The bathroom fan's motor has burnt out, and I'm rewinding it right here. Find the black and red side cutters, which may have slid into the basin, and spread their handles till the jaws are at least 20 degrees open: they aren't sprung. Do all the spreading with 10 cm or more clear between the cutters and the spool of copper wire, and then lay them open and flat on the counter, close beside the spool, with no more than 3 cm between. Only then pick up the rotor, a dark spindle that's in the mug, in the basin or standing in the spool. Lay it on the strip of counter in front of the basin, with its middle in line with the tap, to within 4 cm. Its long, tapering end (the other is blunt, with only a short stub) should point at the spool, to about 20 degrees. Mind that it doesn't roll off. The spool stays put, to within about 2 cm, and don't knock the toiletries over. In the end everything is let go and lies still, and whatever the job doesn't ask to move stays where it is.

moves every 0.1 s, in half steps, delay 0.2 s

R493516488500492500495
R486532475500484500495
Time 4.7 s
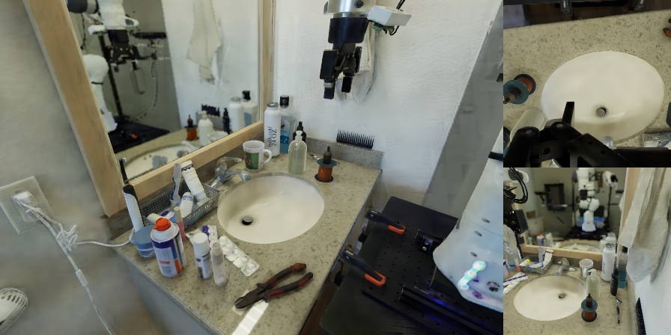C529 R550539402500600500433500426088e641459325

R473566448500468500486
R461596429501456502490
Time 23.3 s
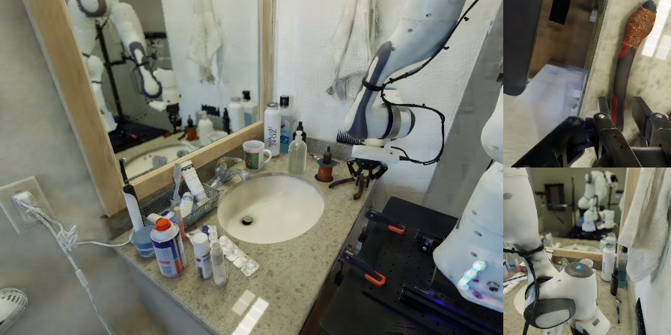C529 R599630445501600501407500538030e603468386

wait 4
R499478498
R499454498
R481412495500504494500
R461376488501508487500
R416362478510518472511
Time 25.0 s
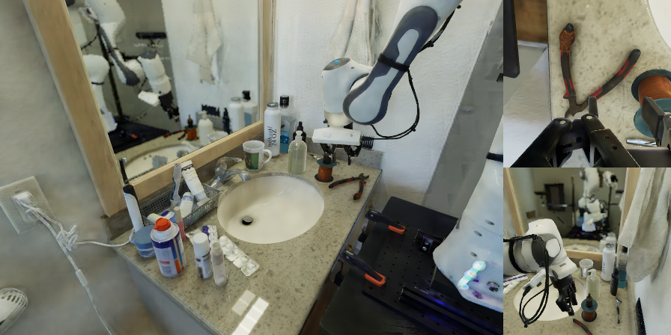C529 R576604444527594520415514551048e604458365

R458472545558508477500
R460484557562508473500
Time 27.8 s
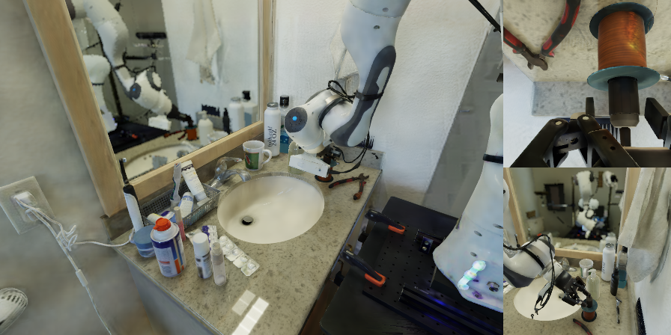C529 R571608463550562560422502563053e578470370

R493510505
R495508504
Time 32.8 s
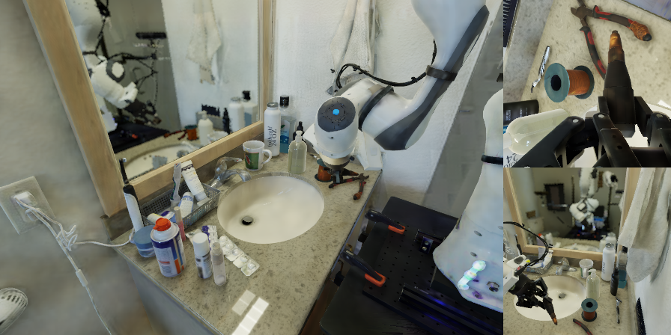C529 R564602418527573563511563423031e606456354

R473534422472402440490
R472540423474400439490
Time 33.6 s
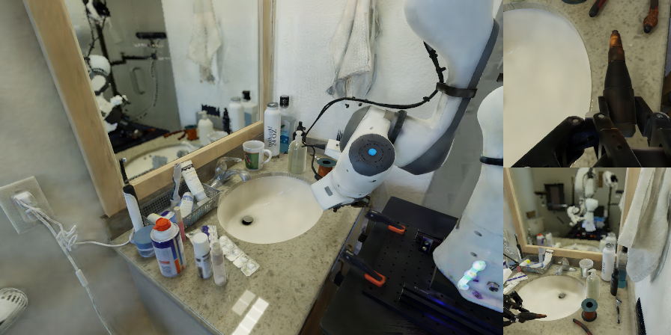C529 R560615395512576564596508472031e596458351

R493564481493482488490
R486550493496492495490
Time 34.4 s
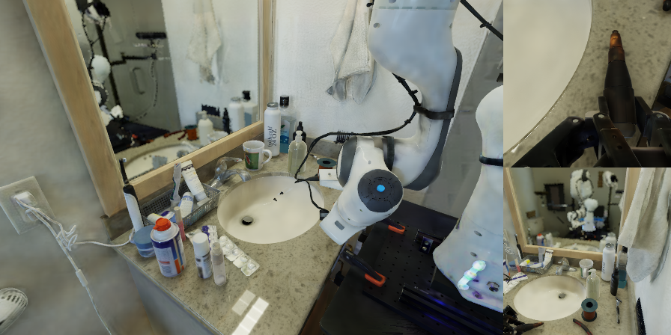C529 R562627392511576564599497488031e580465352

R484502493
R487500494
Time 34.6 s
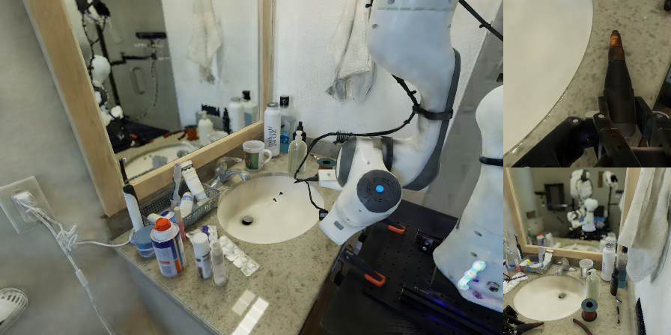C529 R562628392511576564599497488031e580465352

R492500497
hold
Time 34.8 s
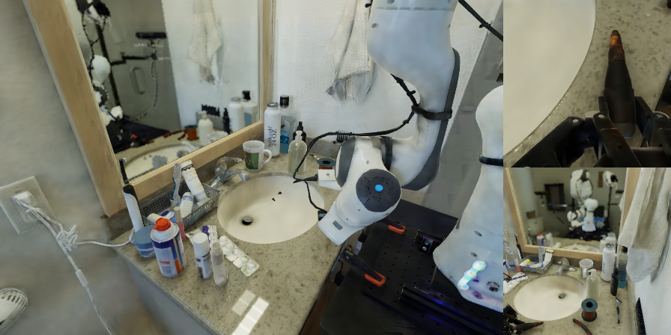C529 R560628391510577563599498488031e579465352

hold
hold
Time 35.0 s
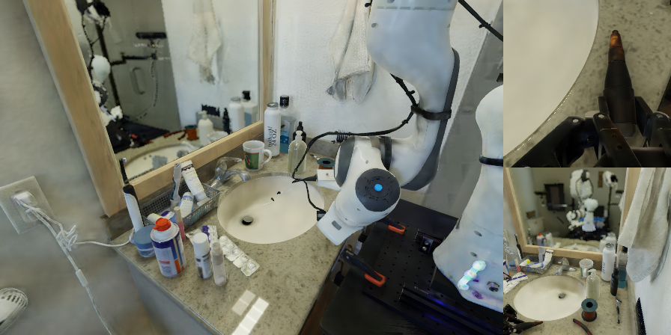C529 R560628391509577563599498488031e579465352

hold
R503504501
R503510501
R503512501
R501512502
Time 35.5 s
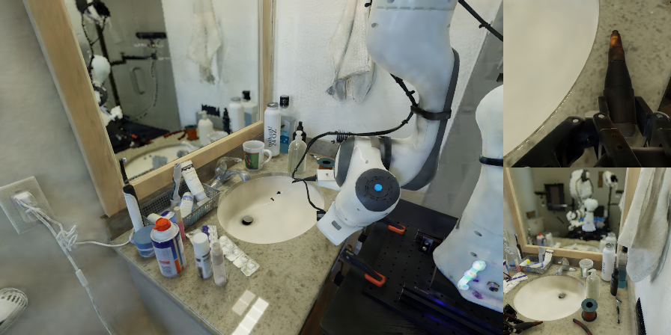C529 R560628391509577563599498487031e579465351

R499508503
R498506501
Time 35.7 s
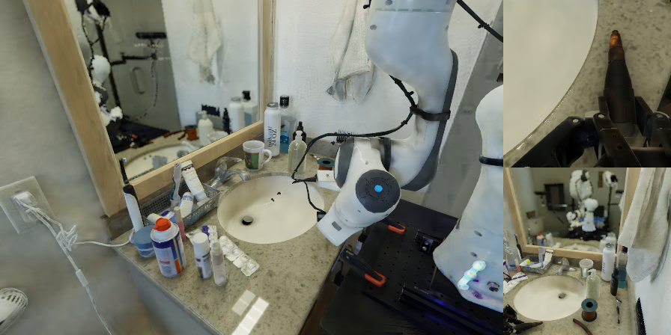C529 R560628391509577563599498487031e579465352

R498504501500500500516
R498502501500500500516
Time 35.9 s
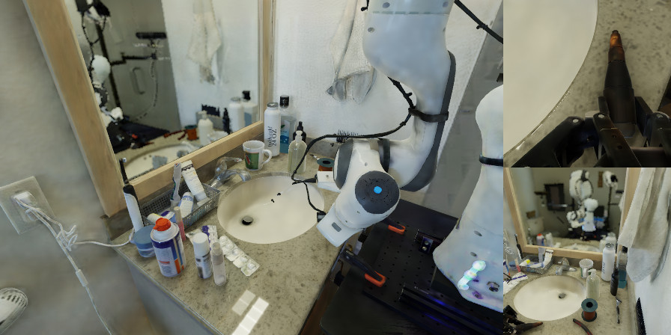C529 R560629391510577563599498487031e578466352

R498502501500500500516
R500500500500500500509
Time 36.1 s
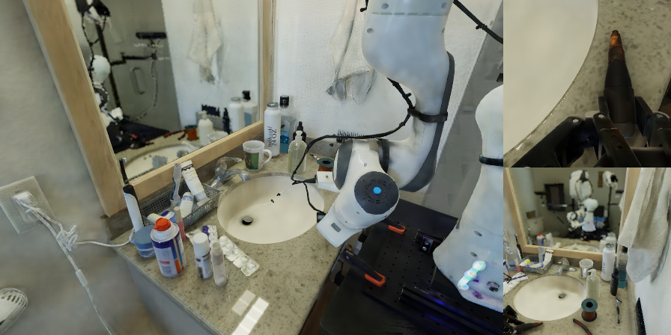C529 R560629391510577563599498487034e577466352

hold
R504502499
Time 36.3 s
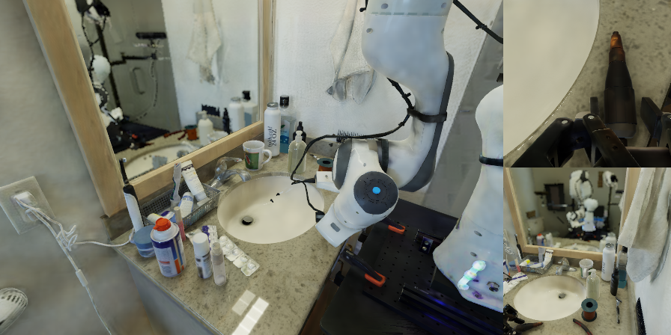C529 R559629391509577563599499487046e577466352

R504502500
R504502500
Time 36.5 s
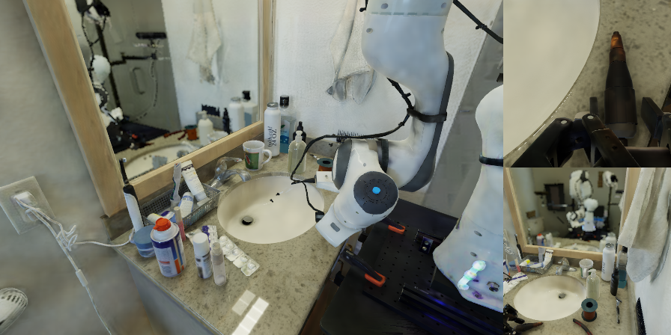C529 R559629391509577563599499487046e577466352

R504502499
hold
hold
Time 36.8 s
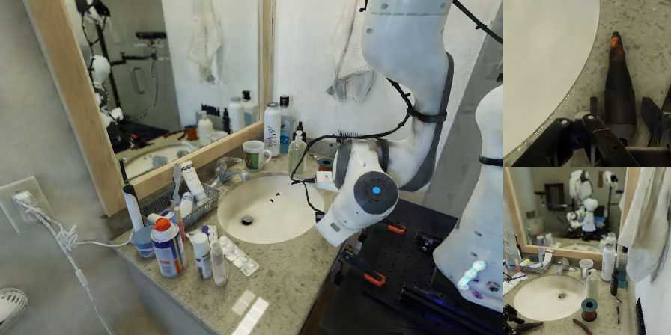C529 R559629391509577563599498487046e577466352

R500474494
R500448489
R488404485
R479364485
R470352490
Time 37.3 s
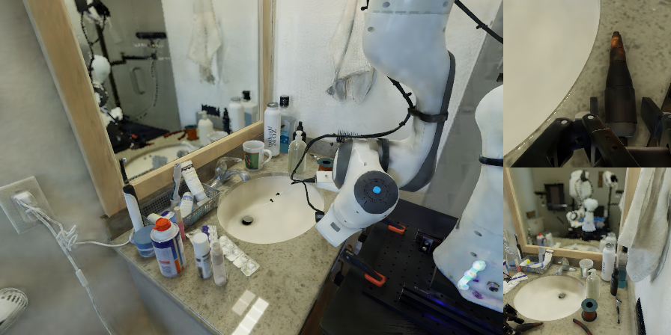C529 R559628390509577563599498487046e580465351

R469356493
R483386494
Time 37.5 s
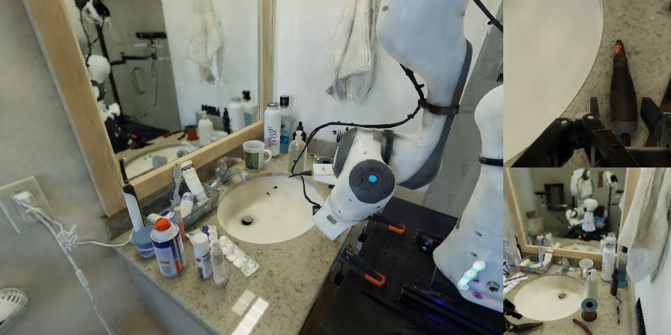C529 R556621390510577563599498486046e588461350

R494416496
R507450495
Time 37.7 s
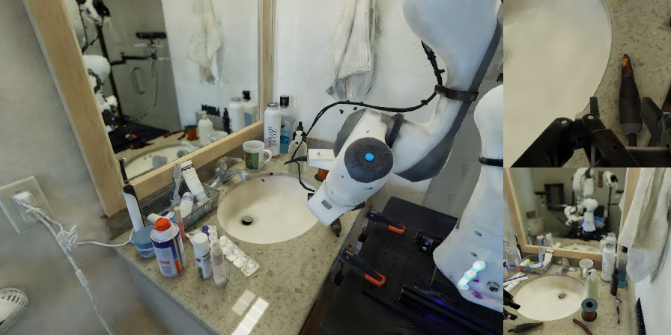C529 R551611390509577563599500487046e599457349

R515472494
R517484493500502494500
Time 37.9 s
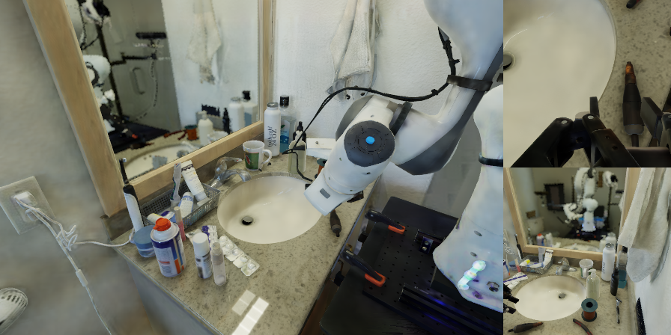C529 R550606390507578563599501487046e606455349

R517488495500502494500
R514486497
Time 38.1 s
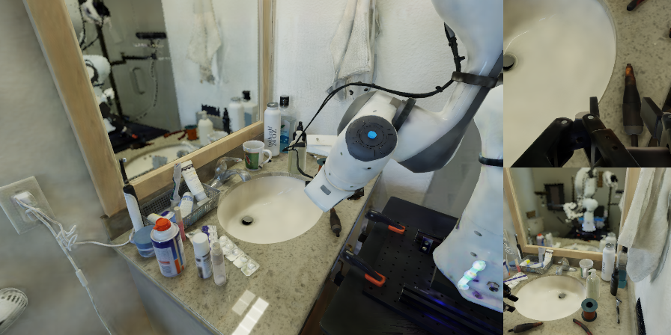C529 R550604390507578563599501488046e608455348

R512486497
R509488496
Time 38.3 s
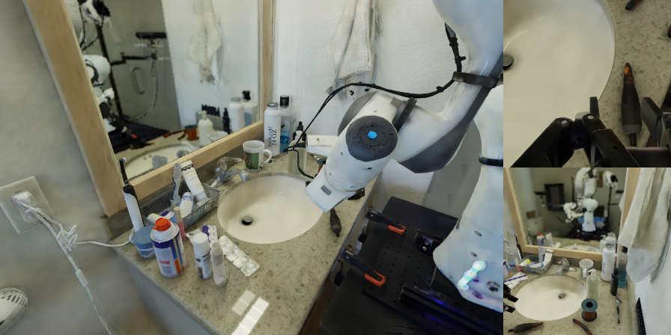C529 R550604390508578562599500487046e608455348

R507490497
R504494500
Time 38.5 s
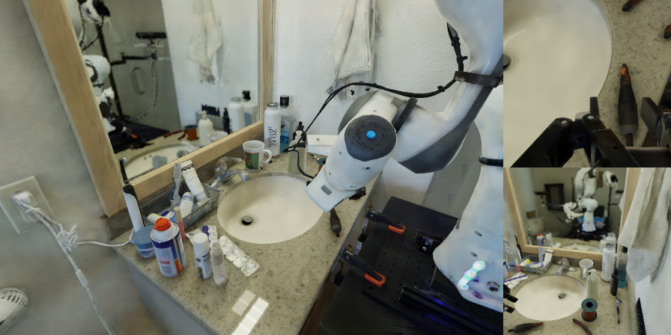C529 R551604389509577563599499487046e609455348

R503496501
hold
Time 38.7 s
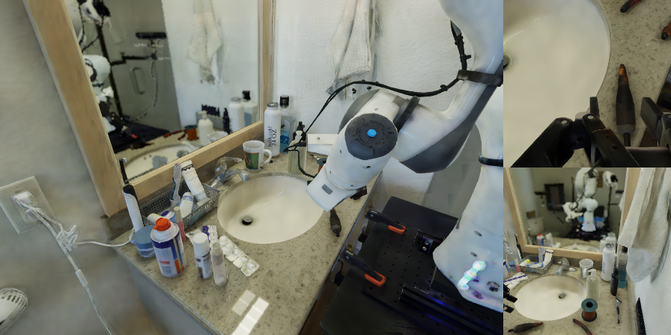C529 R551603389510577563599498487046e610455348

hold
hold
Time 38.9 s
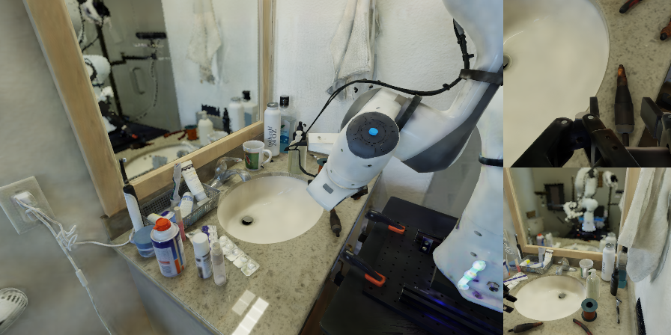C529 R552602389510577563599498487046e611455348

hold
hold
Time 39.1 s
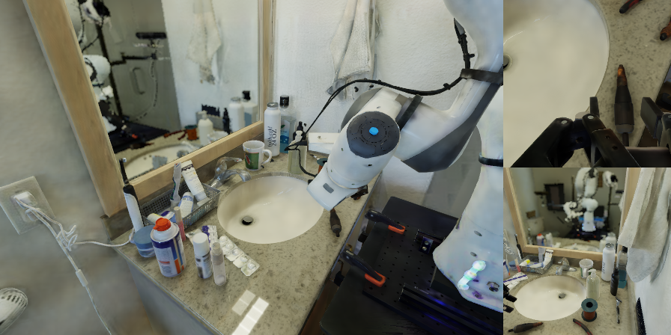C529 R552602389509577563599498487046e612455348

hold
hold
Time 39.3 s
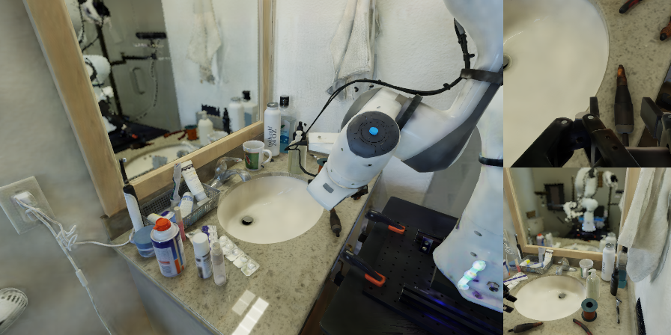C529 R552602389510577563599498487046e612455348

hold
hold
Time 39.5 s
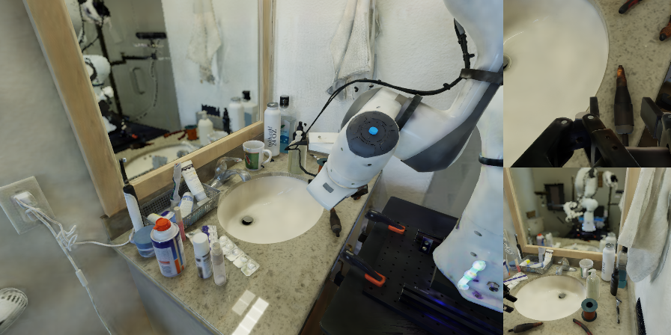C529 R552602389510577563599498487046e612455348

hold
hold
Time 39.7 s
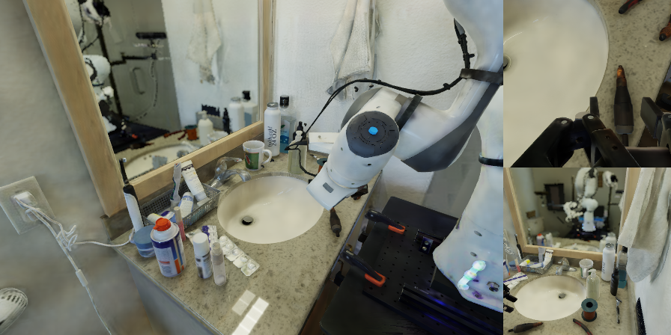C529 R552602389510577563599498487046e612455348

hold
hold
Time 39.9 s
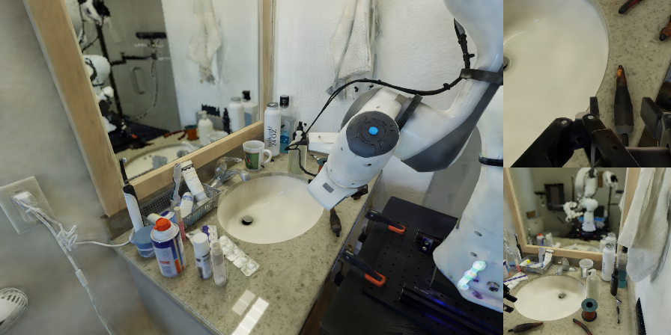C529 R552602389510577563599498487046e612455348

hold
hold
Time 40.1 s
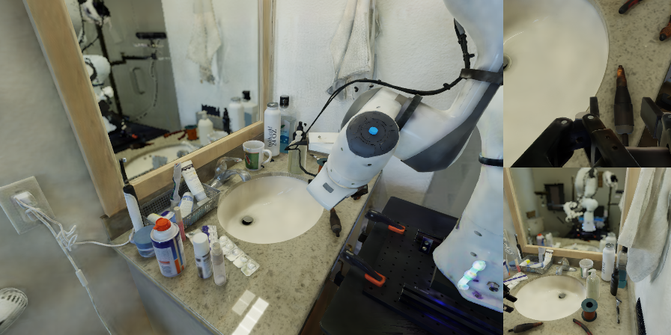C529 R552602389510577563599498487046e612455348

done
